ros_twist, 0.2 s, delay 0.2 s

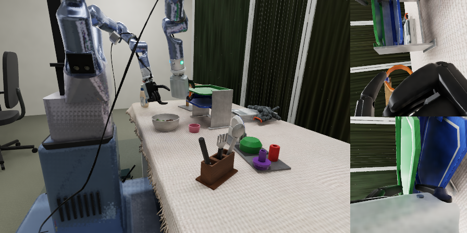R 428 29 159, 87 47 -17, -15 -8 -99, 21, tips -11 75 130, -10 120 137, -16 85 83, -34 84 78, -53 89 76. L 342 197 107, 90 -40 -19, -16 11 -98, 63, tips 20 54 129, 23 136 137, 23 85 77, 39 86 69, 57 92 62. Camera 102 -782 286, 27 92 -28, 96 -28 0

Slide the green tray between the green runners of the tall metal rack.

right_twist: {linear: {x: -0.123, y: -0.005, z: -0.001}, angular: {x: 0.01, y: -0.01, z: -0.01}}
right_gripper: {position: 0.048}
right_thumb: {thumb_x: 0.001, thumb_y: -0.024, thumb_z: 0.006}
right_index: {index_x: -0.001, index_y: 0.024, index_z: 0.007}
right_middle: {middle_x: 0.000, middle_y: 0.000, middle_z: 0.000}
right_ring: {ring_x: 0.000, ring_y: 0.000, ring_z: 0.000}
right_little: {little_x: 0.000, little_y: 0.000, little_z: 0.000}
left_twist: {linear: {x: 0.000, y: 0.000, z: 0.000}, angular: {x: 0.00, y: 0.00, z: 0.00}}
left_gripper: {position: 0.069}
left_thumb: {thumb_x: 0.000, thumb_y: 0.000, thumb_z: 0.000}
left_index: {index_x: 0.000, index_y: 0.000, index_z: 0.000}
left_middle: {middle_x: 0.000, middle_y: 0.000, middle_z: 0.000}
left_ring: {ring_x: 0.000, ring_y: 0.000, ring_z: 0.000}
left_little: {little_x: 0.000, little_y: 0.000, little_z: 0.000}
